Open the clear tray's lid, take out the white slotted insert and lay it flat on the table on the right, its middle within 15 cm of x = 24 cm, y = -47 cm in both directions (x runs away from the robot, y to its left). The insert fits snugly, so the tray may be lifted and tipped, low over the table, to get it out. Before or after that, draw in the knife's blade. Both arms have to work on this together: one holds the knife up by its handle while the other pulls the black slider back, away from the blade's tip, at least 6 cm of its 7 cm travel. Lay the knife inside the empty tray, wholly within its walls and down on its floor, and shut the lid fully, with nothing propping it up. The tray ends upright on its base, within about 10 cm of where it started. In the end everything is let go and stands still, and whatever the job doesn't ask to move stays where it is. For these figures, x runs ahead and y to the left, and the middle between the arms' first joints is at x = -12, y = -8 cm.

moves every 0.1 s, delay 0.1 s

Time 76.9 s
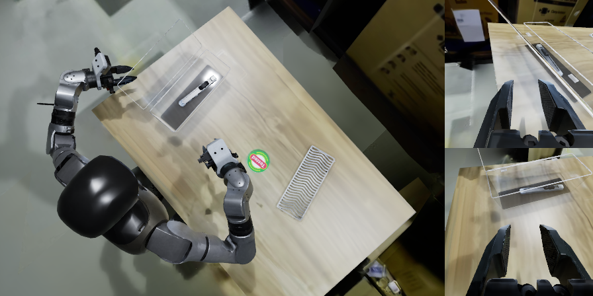C581 R491726292456555571585501553034e512714221 L436734349588537530538484409029e387723291

L525466477500503500500
L528470476500503500500
L529481475499503500500
L529492474498503501500
L521500479498502501500
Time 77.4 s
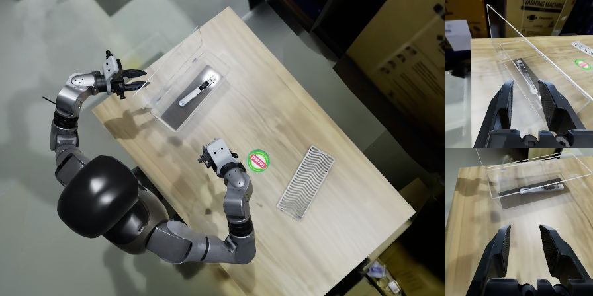C581 R491726292456555571585501553034e512714221 L449720339590535526532485407029e390723294

L521506480499503501500
L524510480499503501500
L522508482
L520515483499502501500
L519523483499502502500e501508489
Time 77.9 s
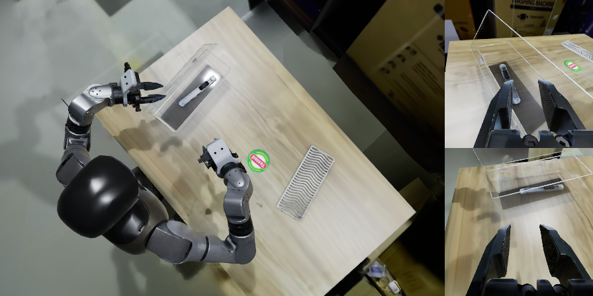C581 R491726292456555571585501553034e512714221 L461722330591535521527485405029e395727295

L498503497e491495500
L476478512
L461462522
L458459524497499499500
L471473516497499498500
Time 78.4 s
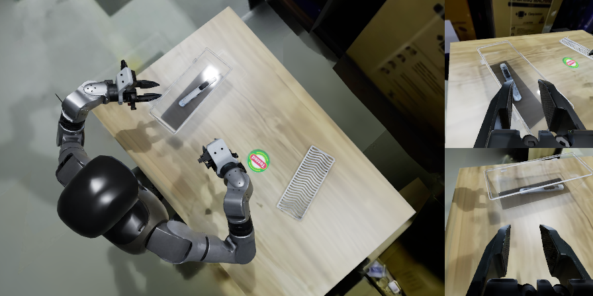C581 R491726292456555571585501553034e512714221 L456717331591538519525487404029e392723297

L485486509498499498500
L495496503
L496498503
L496498503
L496498503
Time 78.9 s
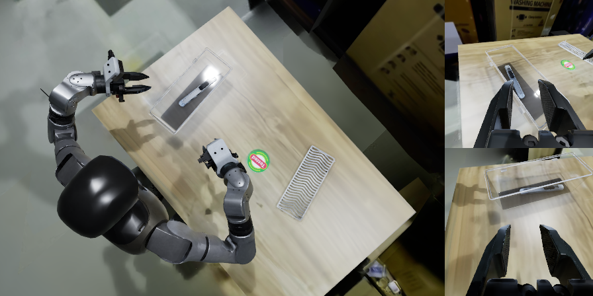C581 R491726292456555571585501553034e512714221 L452712334591537518525485404029e389718299

L496498503
L496498503
L496499503
L497499502
L498500501
hold
L498500501
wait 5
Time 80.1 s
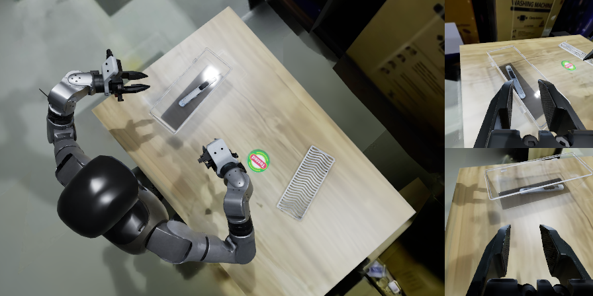C581 R491726292456555571585501553034e512714221 L451712334591537519526485405029e389718299

hold
hold
hold
hold
hold
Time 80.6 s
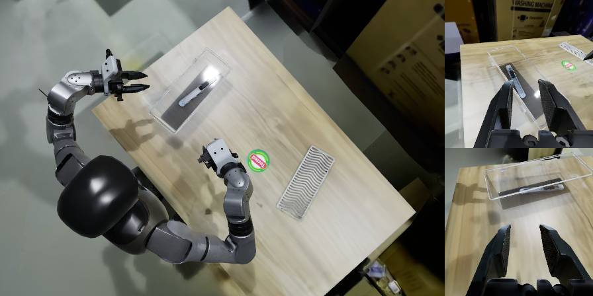C581 R491726292456555571585501553034e512714221 L451712334591537519526485405029e389718299

hold
hold
hold
hold
hold
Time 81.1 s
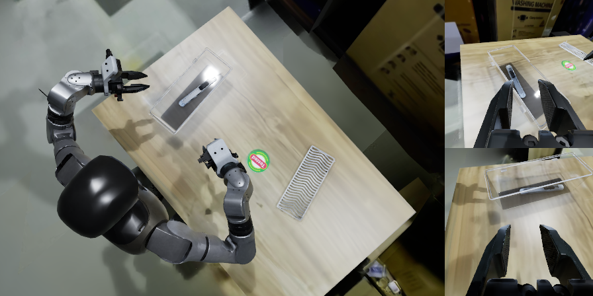C581 R491726292456555571585501553034e512714221 L451712334591537519526485405029e389718299

hold
hold
hold
hold
hold
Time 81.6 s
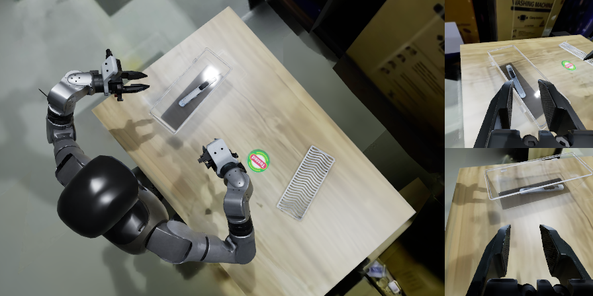C581 R491726292456555571585501553034e512714221 L451712334591537519526485405029e389718299

done
